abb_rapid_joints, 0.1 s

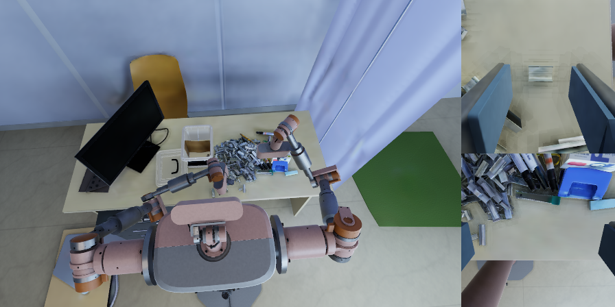R joints 152 -76 -116 -100 44 137 42, 435 -263 234, 18 -2 -98, -1 -100 1, 77. L joints -123 -104 161 -82 -32 95 24, 376 -40 46, -3 -17 -98, -98 19 0, 34. Camera -108 -50 1261, 50 -2 -87, -8 -100 -2
T_ROB_R: MoveAbsJ [151.7,-75.9,-116.2,-100.0,43.9,137.5,42.5], vmax, fine, tool0;
T_ROB_R: g_MoveTo 77.1;
T_ROB_L: MoveAbsJ [-122.6,-103.9,161.1,-82.2,-31.6,95.2,23.7], vmax, fine, tool0;
T_ROB_L: g_MoveTo 34.2;

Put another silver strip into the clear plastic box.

T_ROB_R: g_MoveTo 78.0;
T_ROB_L: MoveAbsJ [-122.3,-103.7,161.2,-82.1,-31.4,94.7,23.8], vmax, fine, tool0;
T_ROB_L: g_MoveTo 34.0;
